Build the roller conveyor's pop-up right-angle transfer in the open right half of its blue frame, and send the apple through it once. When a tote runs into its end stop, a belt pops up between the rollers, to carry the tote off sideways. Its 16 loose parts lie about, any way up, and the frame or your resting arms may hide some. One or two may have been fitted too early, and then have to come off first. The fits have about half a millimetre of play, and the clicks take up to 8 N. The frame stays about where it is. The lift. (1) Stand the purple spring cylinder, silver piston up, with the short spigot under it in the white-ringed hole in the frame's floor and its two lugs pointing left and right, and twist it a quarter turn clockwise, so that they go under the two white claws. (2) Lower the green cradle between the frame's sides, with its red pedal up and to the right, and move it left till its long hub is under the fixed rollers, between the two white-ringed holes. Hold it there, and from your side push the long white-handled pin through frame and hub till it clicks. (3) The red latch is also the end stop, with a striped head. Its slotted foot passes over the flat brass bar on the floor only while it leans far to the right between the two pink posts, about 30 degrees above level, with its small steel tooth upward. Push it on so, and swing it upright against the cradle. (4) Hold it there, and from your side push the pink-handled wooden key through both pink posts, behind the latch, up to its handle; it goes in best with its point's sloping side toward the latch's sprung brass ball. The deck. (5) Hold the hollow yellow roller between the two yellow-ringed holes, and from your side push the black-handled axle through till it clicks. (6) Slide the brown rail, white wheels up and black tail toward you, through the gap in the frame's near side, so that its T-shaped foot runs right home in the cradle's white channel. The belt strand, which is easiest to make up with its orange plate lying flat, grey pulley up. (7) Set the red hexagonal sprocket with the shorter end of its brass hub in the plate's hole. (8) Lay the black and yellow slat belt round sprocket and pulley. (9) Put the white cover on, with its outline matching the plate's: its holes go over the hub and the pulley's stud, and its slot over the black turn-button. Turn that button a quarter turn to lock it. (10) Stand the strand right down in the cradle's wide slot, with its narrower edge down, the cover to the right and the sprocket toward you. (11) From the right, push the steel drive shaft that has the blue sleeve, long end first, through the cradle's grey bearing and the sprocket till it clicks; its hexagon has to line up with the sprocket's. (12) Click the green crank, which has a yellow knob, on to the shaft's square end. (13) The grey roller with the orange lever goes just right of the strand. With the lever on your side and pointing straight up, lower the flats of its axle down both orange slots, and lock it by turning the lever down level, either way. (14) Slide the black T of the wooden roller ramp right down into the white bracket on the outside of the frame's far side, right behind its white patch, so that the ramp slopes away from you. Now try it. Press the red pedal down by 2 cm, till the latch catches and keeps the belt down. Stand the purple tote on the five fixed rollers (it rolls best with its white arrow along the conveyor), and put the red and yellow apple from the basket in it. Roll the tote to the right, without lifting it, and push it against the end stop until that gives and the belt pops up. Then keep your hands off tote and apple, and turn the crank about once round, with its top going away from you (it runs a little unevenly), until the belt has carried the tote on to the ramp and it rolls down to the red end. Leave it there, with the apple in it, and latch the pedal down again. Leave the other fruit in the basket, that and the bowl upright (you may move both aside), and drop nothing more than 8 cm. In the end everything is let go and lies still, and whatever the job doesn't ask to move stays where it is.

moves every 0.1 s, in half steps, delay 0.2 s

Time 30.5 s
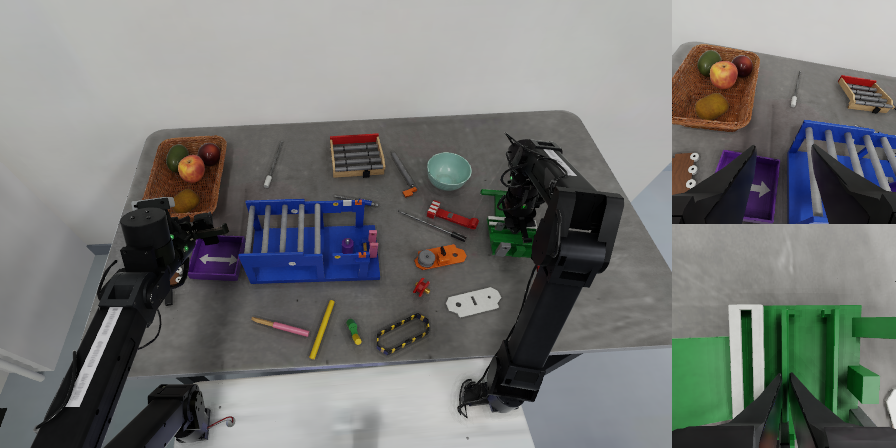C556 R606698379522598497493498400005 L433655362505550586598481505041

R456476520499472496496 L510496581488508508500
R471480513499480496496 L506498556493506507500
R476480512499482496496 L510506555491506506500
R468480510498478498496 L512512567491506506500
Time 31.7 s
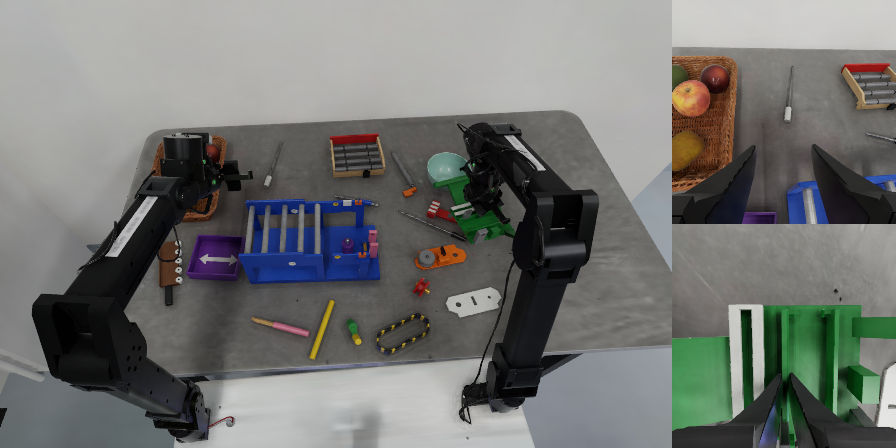C556 R584690385521598505534497406005 L440659394509564576600491496041

R452476508501474496496 L516554570488508508500
R469484505501480496496 L512540549493504505500
R471484503499482496496 L510542545493504505500
R465478504499478496496 L513550553493506505500
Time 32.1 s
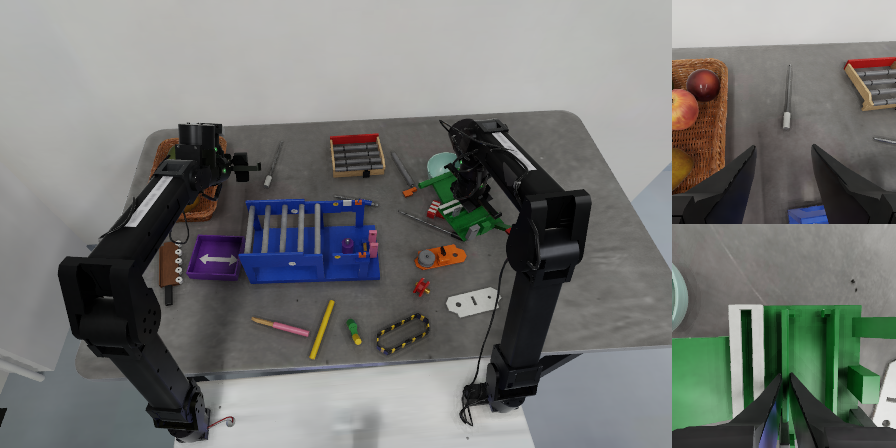C556 R577687386520598507546497411005 L442665404510567573600494493041

R453476504501472496496 L515566562491506506500
R467484500501480496496 L511552543493504505500
R470482499501482496496 L511552539495504505500
R464476500500478498496 L510560545495504505500
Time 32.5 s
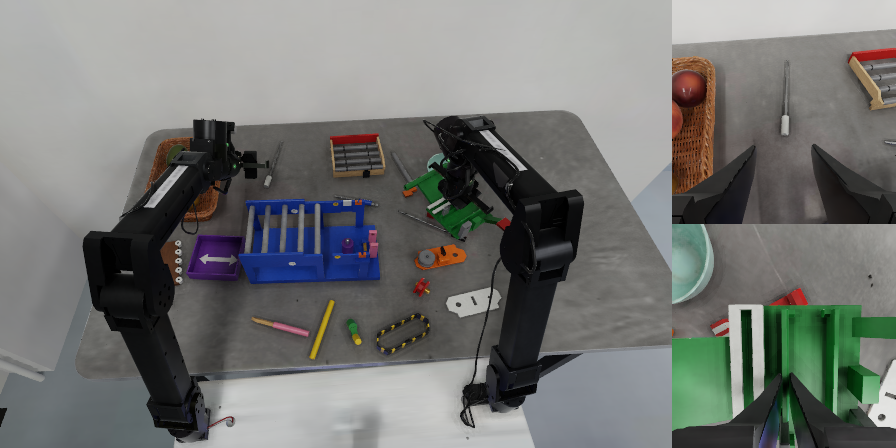C556 R570685386519598509557497418005 L444671411510570571599495490041

R453474500500472498496 L513578549493506505500
R467480500500480498496 L508560534493504505500
R468482496501482496496 L507558528495504503500
R460480495501478496496 L508568526
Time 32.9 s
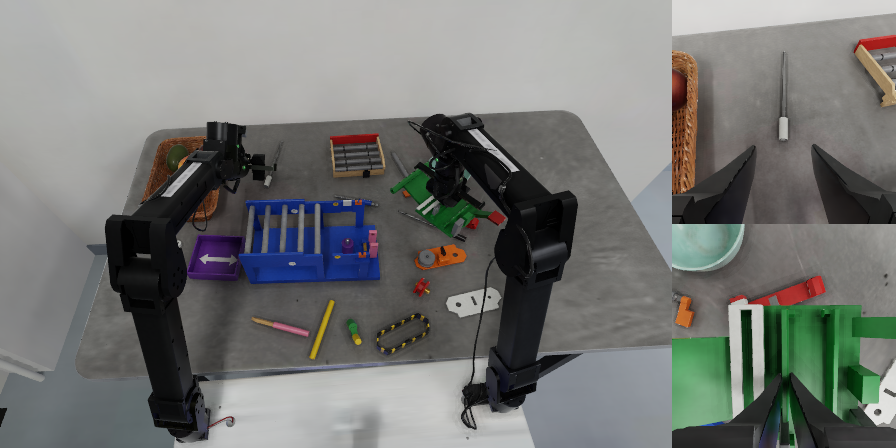C556 R562682386518598512569496428005 L447682418511573567599497487041

R450478493501472496496 L508592526495504503500
R468484498501482496496 L507572518495502503500
R463482493501478496496 L504570509
R447476488501468496496 L502578502
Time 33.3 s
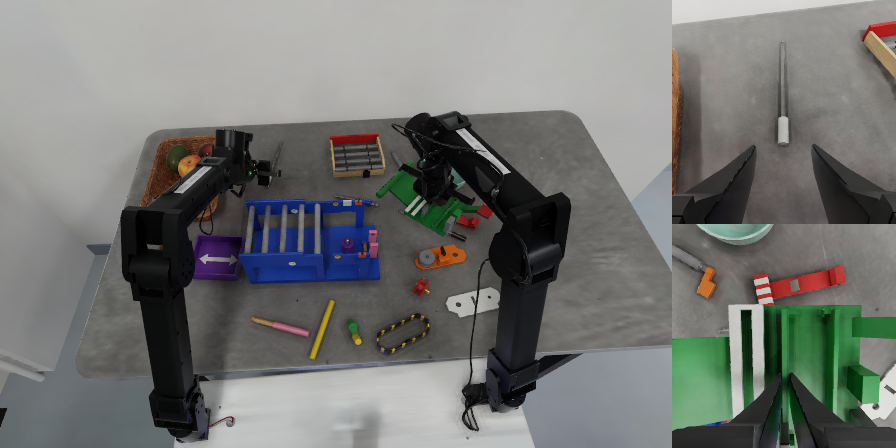C556 R554679384516598514578496438005 L448692422511574566599498485041

R453478490503472496496 L498572502
R453476488503472496496 L498548502
R448474485503468496496 L499520506
R455476488503474496496 L497518506
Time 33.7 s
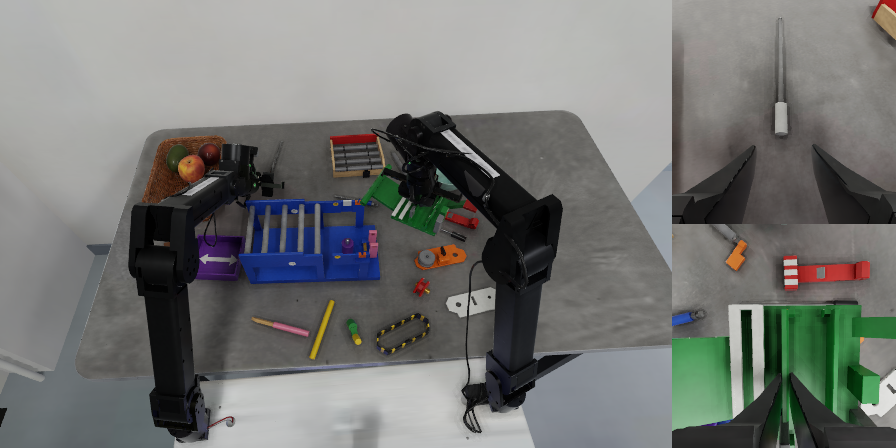C556 R546676382514598516587495451005 L448701421511574566599498485041

R454476484503472496496 L497520504
R451474479503468496496 L498520502
R458480484503474496496 L498518502
R455482482503472496496 L498510502
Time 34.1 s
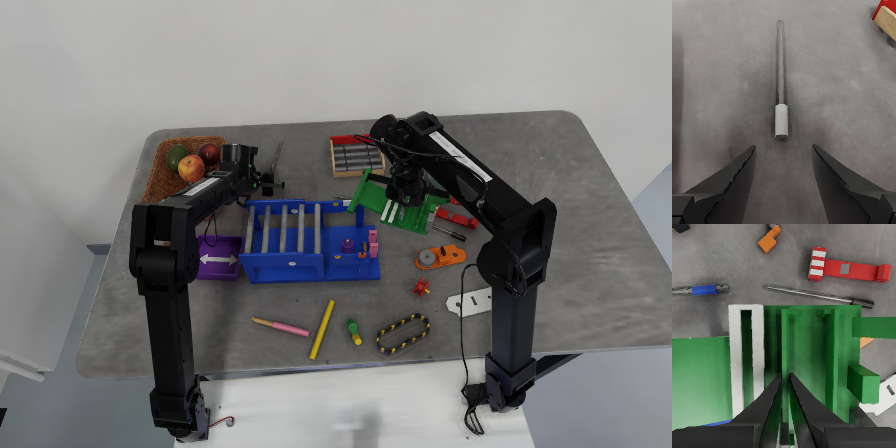C556 R537673378511598518595495468005 L448702422511574566599499485041

R451480477503468496496 L500504502
R459486480503474496496
R462496485502476498496
R466504488504476499496
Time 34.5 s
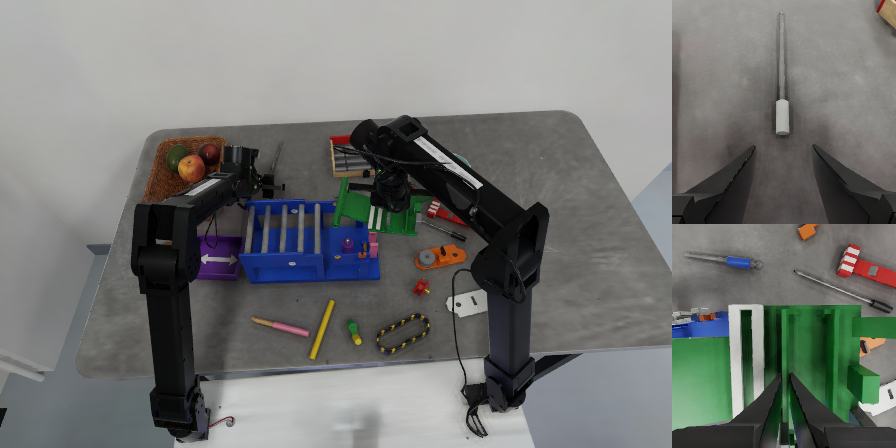C556 R527670373508598520599494487005 L448703422511575566599499485041

R460506487504474499496
R473502491504482499496
R489506502504492499496
R499514506
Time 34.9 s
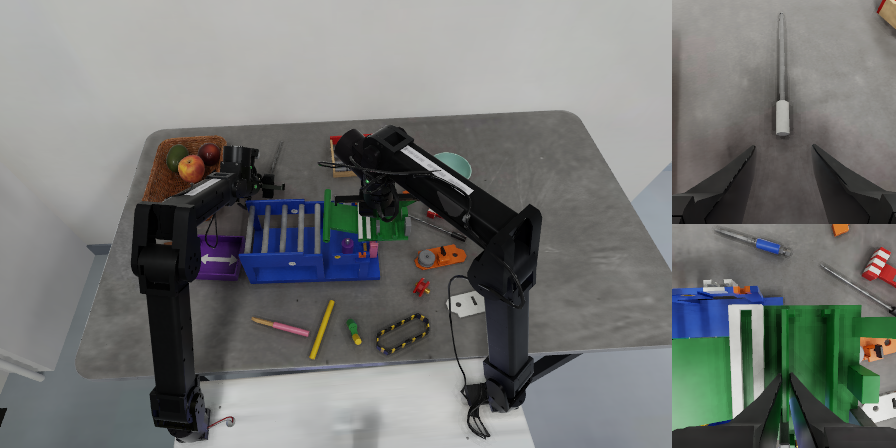C556 R521672370506598521600494501005 L448703422511575566599499485041

R499514508
R500510510
R500508510
R501508508
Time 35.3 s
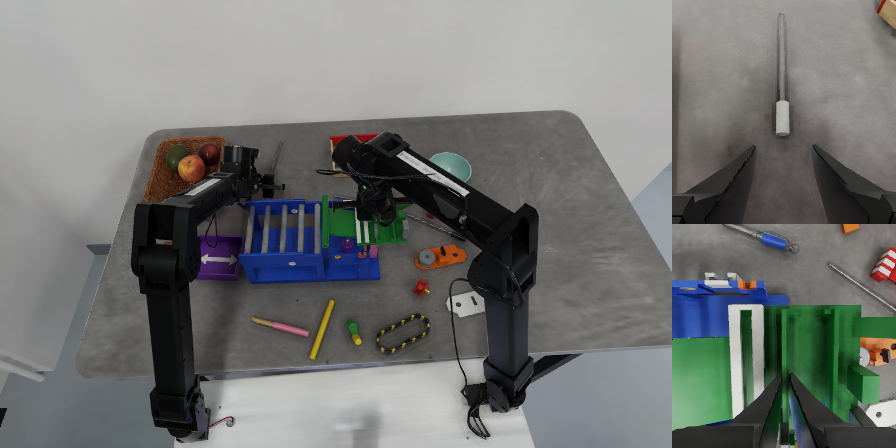C556 R520675370506598521600493504005 L448703422511575566599499485041

R499508506
R499506506504498501496
R499500506
R499494506
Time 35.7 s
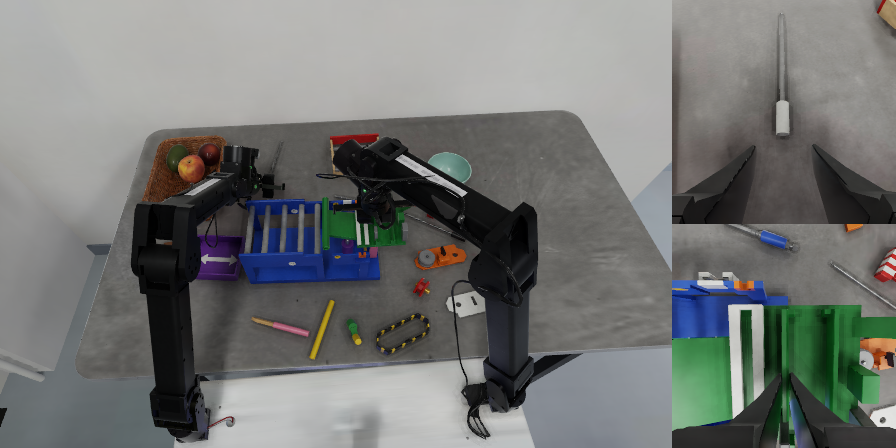C556 R521678371506598521600493504005 L448703422511575566599499485041

R497492504
R497492504
R497492504
R497492504
R499492504
R499494504
R499496504
hold
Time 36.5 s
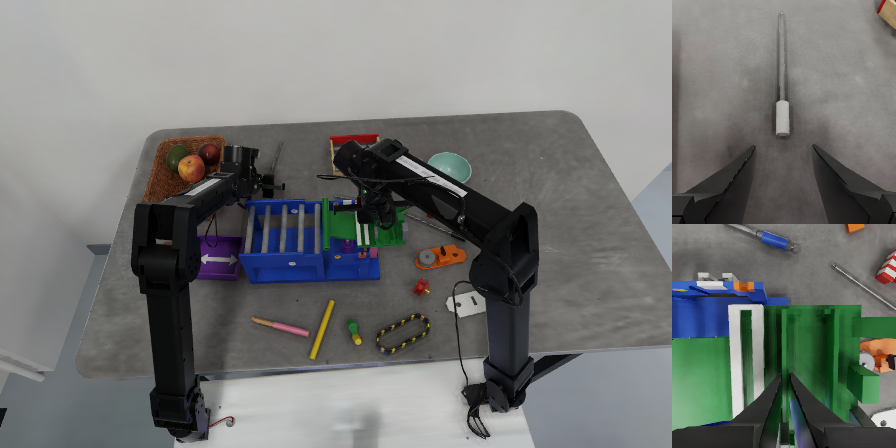C556 R521679371506597522600493504005 L448703422511575566599499485041

hold
hold
hold
L501510514
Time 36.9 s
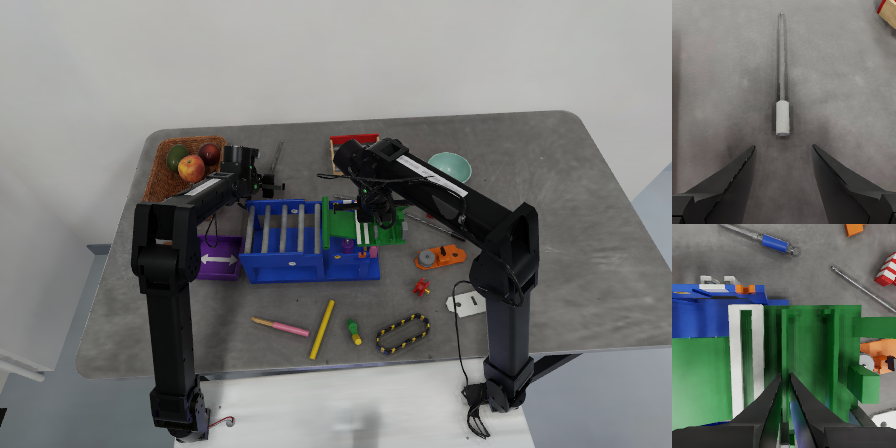C556 R521678372506597523600493504005 L448703422511575566599499485041

L503518527
L505528531
L505526529
L503518517
L503516509
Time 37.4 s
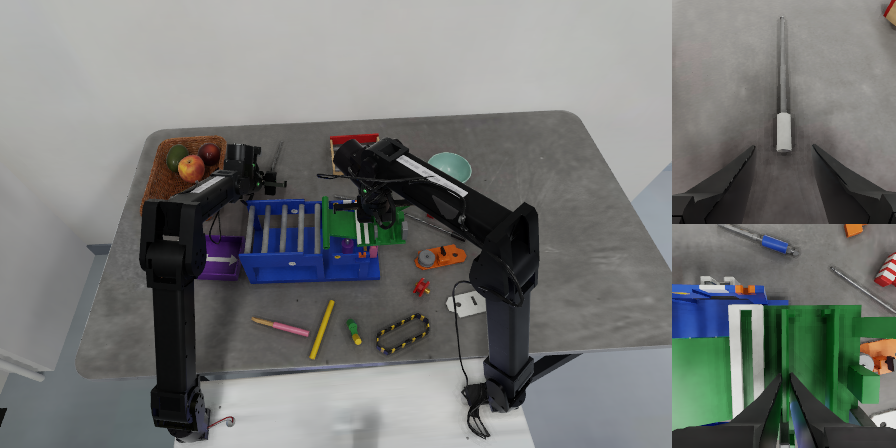C556 R521678372506597523600493504005 L449707427511574566599499485041

L504516511
L504518511
L503518509
L503514507
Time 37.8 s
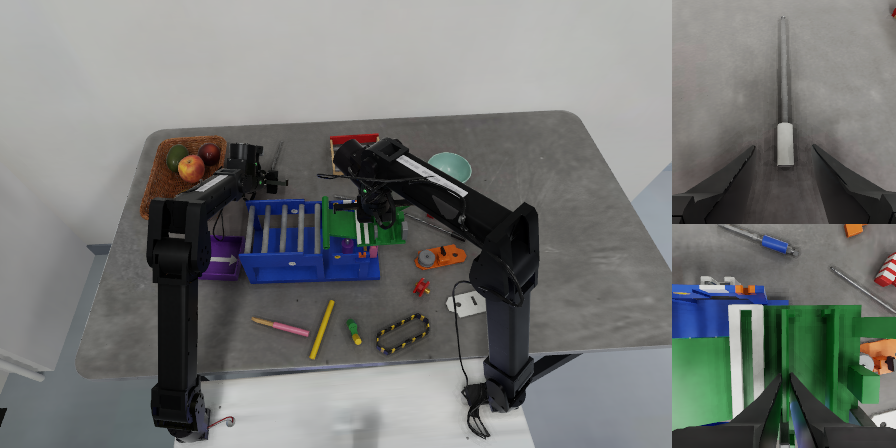C556 R521678372506597523600493504005 L449709430511574566599499485041

L503514507
L503514507
L505516507
L504512503
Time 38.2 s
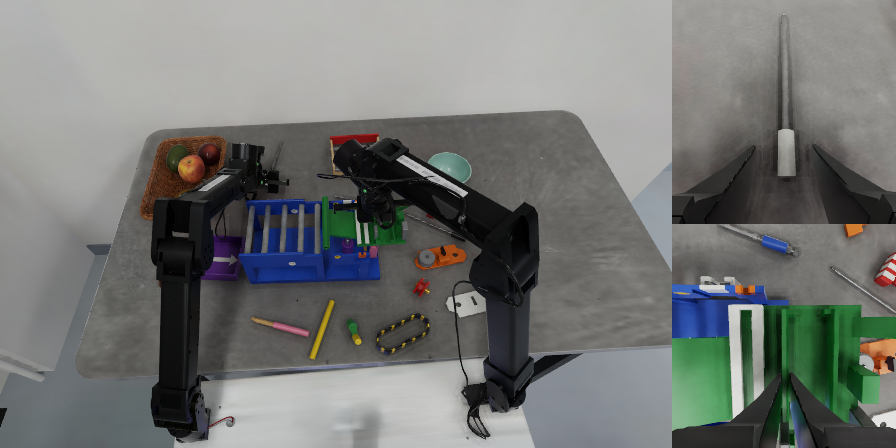C556 R521678372506597523600493504005 L449711432511574566599499485041

L502508498
L503504496
L503504496
L503504496
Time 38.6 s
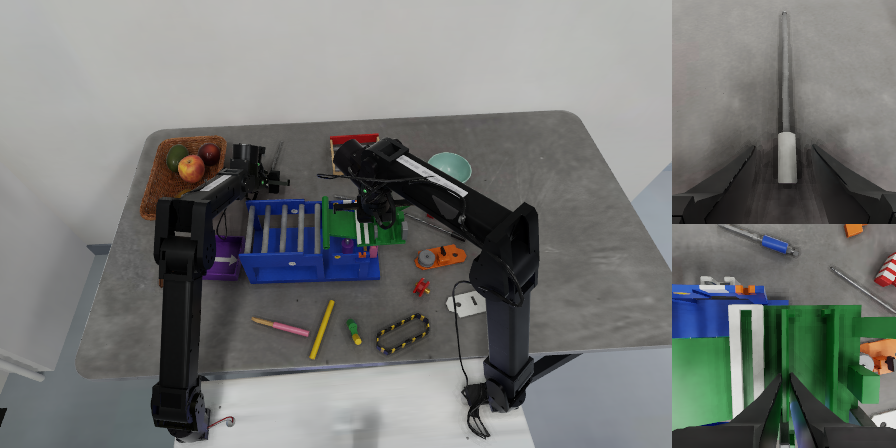C556 R521678372506597523600493504005 L449713433511574566599499485041

L502502498
L502502498
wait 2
L500502498500500500460
L500502500500500500460
L500500500500500500474
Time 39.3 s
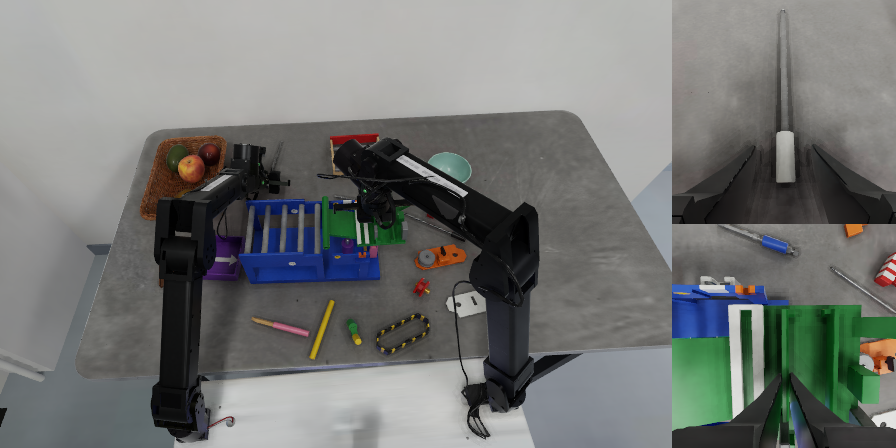C556 R521678372506597523600493504005 L450713433511575566599499485034

L500500500500500500488
L500500500500500500488
L500502500500500500488
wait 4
R500506500
R500512500
R500512498
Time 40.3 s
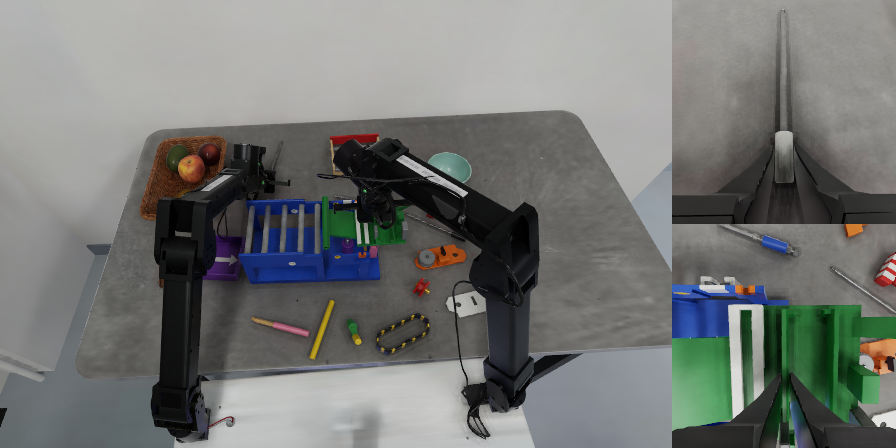C556 R521678372506597523600493504005 L450713433511575566599499485014

R503514496
R502516498
R502514498
R502512498502500498496
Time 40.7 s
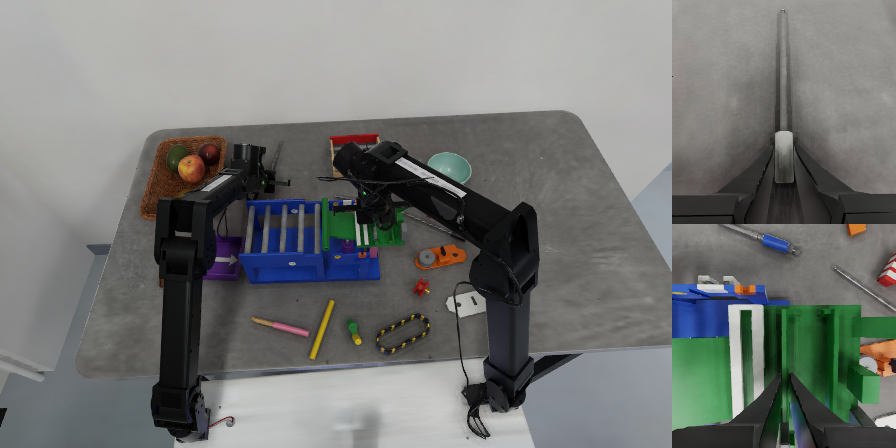C556 R520680372506597523600493504005 L450713433511575566599499485014

R502514498
R502512498
R502512498
R502514498
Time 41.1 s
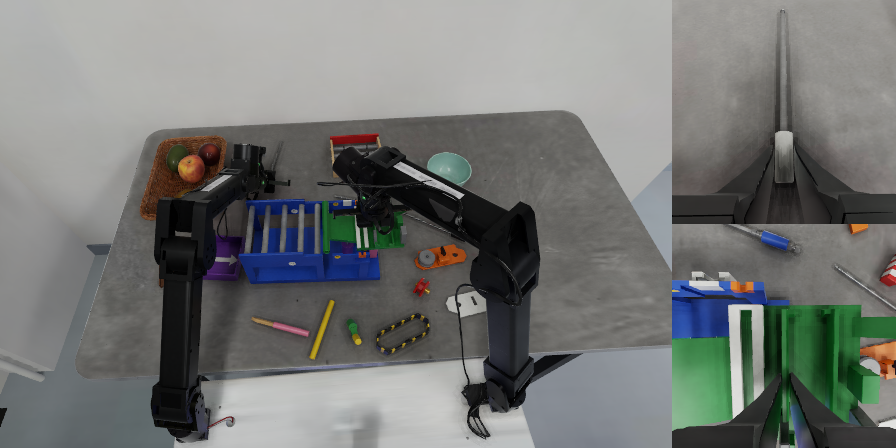C556 R521683372506597524600492504005 L450713433511575566599499485014

R503512496
R502512498
R502514498
R502512498500502498496
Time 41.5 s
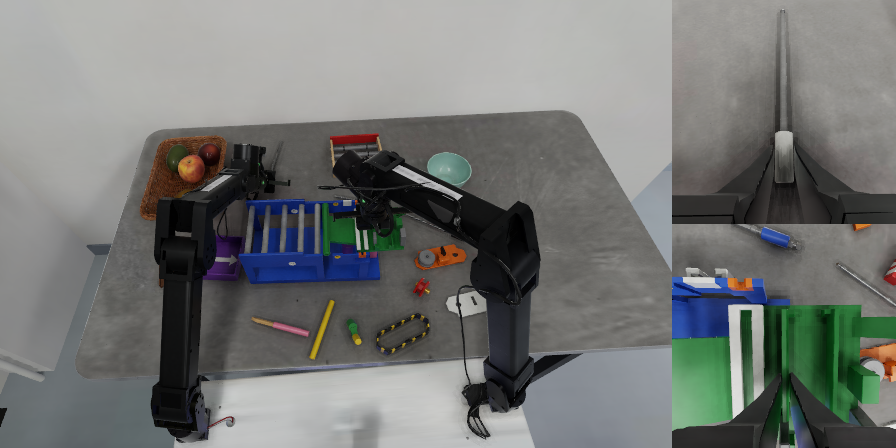C556 R521685372506597524600492505005 L450713433511575566599499485014

R502514498
R502516498
R503516496
R503518496
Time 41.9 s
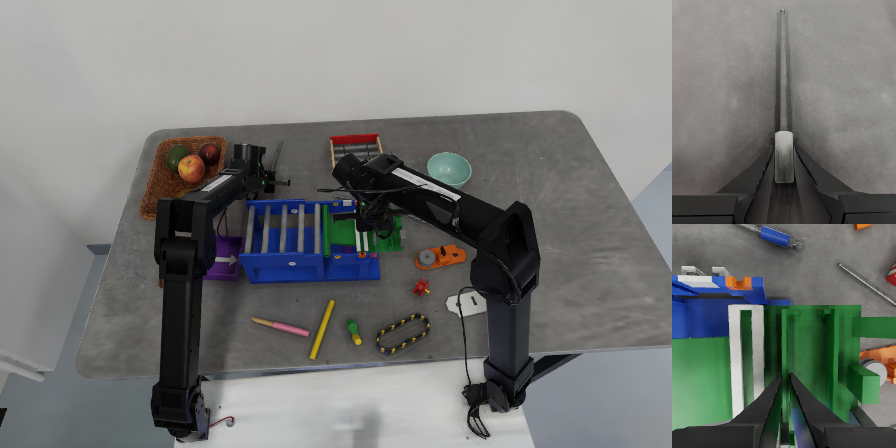C556 R521687372507597525600492505005 L450713433511575566599499485014

R503520496500502498496
R502516498
R502510502
R503506507
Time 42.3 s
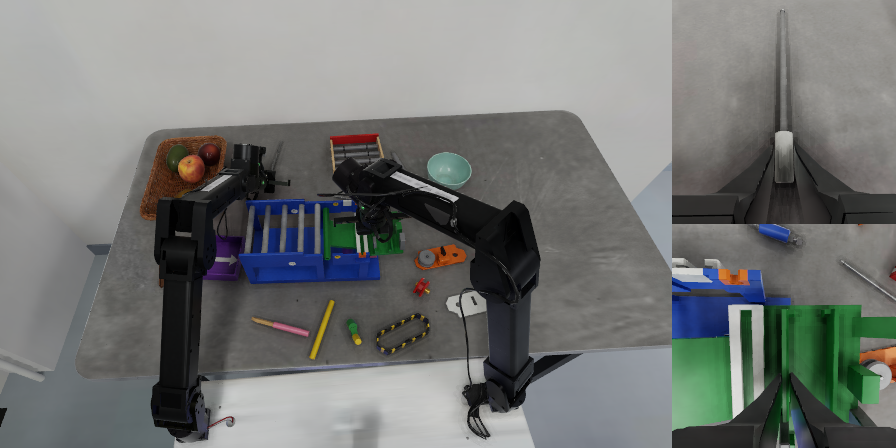C556 R521689372507597525600491504005 L450713433511575566599499485014

R497506504
R491504503
R492502501
R490502500
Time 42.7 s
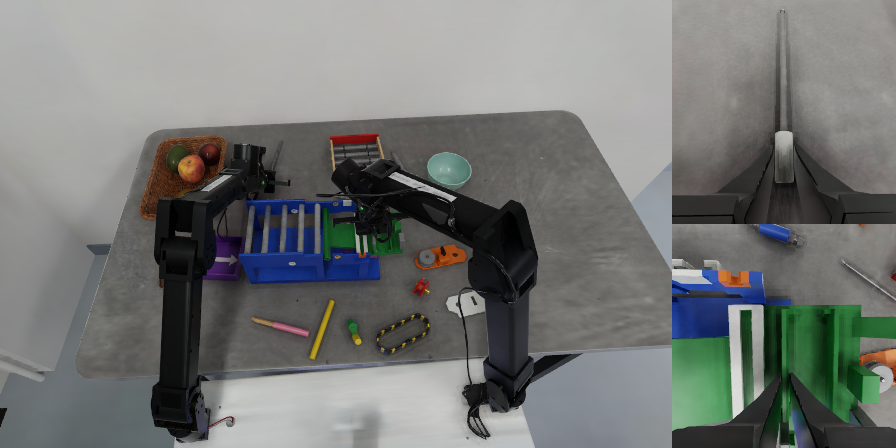C556 R520690372508597525599491505005 L450713433511575566599499485014

R488502500
R490502500
R490502500
R490502500
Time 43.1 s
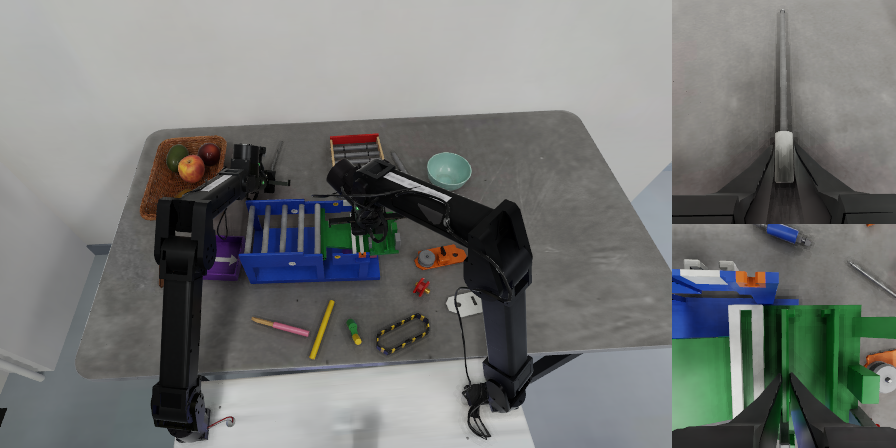C556 R518690372507597525599491505005 L450713433511575566599499485014

R490502500
R490502500
R490502500
R492502501
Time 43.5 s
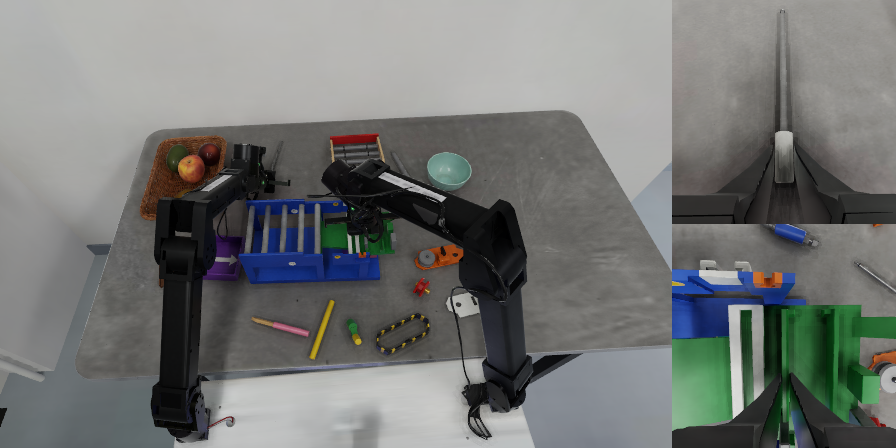C556 R516690372507597525599491505005 L450713433511575566599499485014

R490502500
R488502500
R490502500
R490502500
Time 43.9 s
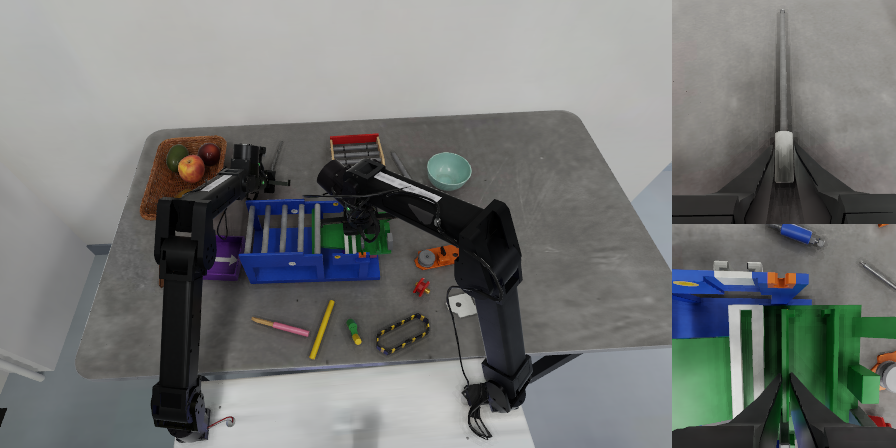C556 R514690372508597525599491505005 L450713433511575566599499485014

R490504500
R490504500
R490502500
R490502500
